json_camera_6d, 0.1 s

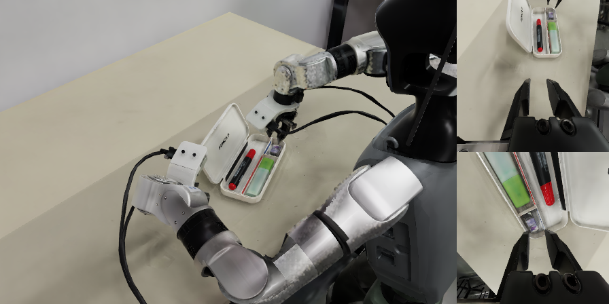R 106 -36 1000, -10 70 71, -68 -57 47, 22. L -51 81 811, 30 12 95, 91 25 -32, 25. Camera 677, 0 -76 -65
{"right": {"position": [0.106, -0.036, 1.000], "rotation": [-0.728, 0.431, -0.534, -0.678, -0.569, 0.465], "gripper": 0.022}, "left": {"position": [-0.051, 0.081, 0.811], "rotation": [0.280, -0.959, 0.035, 0.913, 0.255, -0.320], "gripper": 0.025}}

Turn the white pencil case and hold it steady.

{"right": {"position": [0.109, -0.038, 0.996], "rotation": [-0.899, 0.034, -0.436, -0.322, -0.727, 0.607], "gripper": 0.021}, "left": {"position": [-0.051, 0.081, 0.811], "rotation": [0.280, -0.959, 0.035, 0.913, 0.255, -0.320], "gripper": 0.024}}
